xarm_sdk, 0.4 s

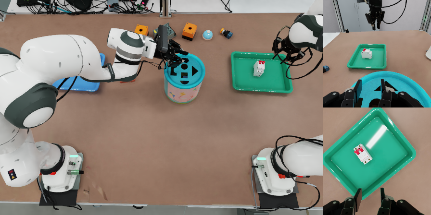R 452 -529 243, 0 0 -100, -69 -72 0, 38. L 449 -88 261, 2 -91 -42, -100 -1 -3, 39. Camera -98 3 1024, 36 2 -93, 1 -100 -2
right.set_servo_cartesian([451.8, -529.3, 242.8, 179.9, -0.1, -43.6])
right.set_gripper_position(363)
left.set_servo_cartesian([449.4, -87.8, 261.3, -175.6, -64.8, -93.4])
left.set_gripper_position(368)

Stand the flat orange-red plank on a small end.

right.set_servo_cartesian([452.0, -529.3, 242.8, 179.9, 0.0, -43.5])
right.set_gripper_position(367)
left.set_servo_cartesian([446.0, -8.5, 282.0, -176.4, -60.0, -91.2])
left.set_gripper_position(572)
